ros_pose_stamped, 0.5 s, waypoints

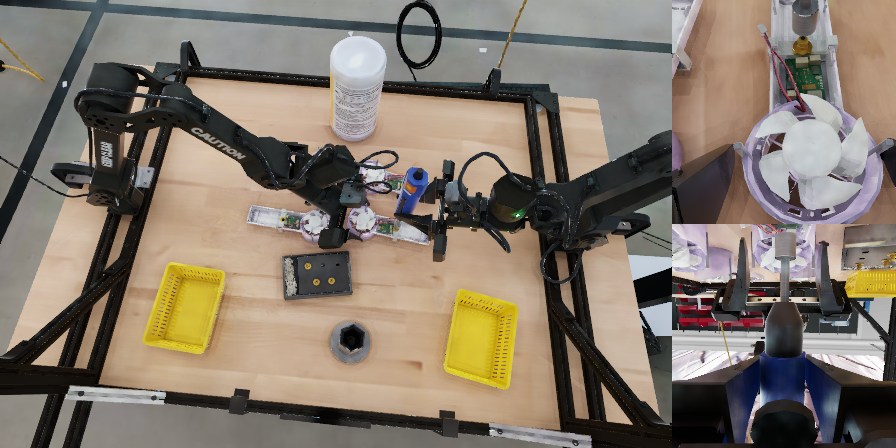R -10 -108 133, 11 97 -23, -99 11 0, 33. L -1 -40 30, -9 -68 -73, -99 13 0, 78. Camera -317 -8 790, 37 2 -93, 9 -100 1
right_pose: {position: {x: -0.0101, y: -0.1075, z: 0.1327}, orientation: {x: -0.524, y: 0.585, z: 0.411, w: 0.463}}
right_gripper: {position: 0.0326}
left_pose: {position: {x: -0.0014, y: -0.0401, z: 0.0297}, orientation: {x: 0.611, y: -0.700, z: 0.245, w: 0.277}}
left_gripper: {position: 0.0775}

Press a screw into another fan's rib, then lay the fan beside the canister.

right_pose: {position: {x: -0.0196, y: -0.0907, z: 0.1543}, orientation: {x: -0.525, y: 0.584, z: 0.409, w: 0.464}}
right_gripper: {position: 0.0000}
left_pose: {position: {x: 0.0004, y: -0.0287, z: 0.0587}, orientation: {x: 0.611, y: -0.701, z: 0.243, w: 0.277}}
left_gripper: {position: 0.0798}
